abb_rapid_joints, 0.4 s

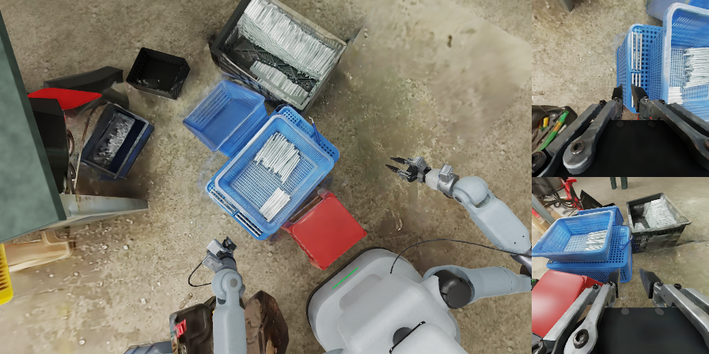R joints -139 36 103 124 76 -41 -17, 373 -423 491, 72 24 -65, 22 -97 -11, 34. L joints 123 29 -79 -100 -154 32 -42, 545 291 432, 37 -13 -92, 16 -97 20, 15. Camera 573 59 1728, 6 -4 -100, -63 -78 0
T_ROB_R: MoveAbsJ [-138.9,35.6,103.5,124.5,76.3,-40.5,-17.3], vmax, fine, tool0;
T_ROB_R: g_MoveTo 34.4;
T_ROB_L: MoveAbsJ [122.7,28.9,-79.2,-100.3,-154.2,32.1,-41.9], vmax, fine, tool0;
T_ROB_L: g_MoveTo 15.5;

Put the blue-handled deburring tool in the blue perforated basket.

T_ROB_R: MoveAbsJ [-140.7,16.3,98.8,120.7,101.6,-37.1,12.1], vmax, fine, tool0;
T_ROB_R: g_MoveTo 34.0;
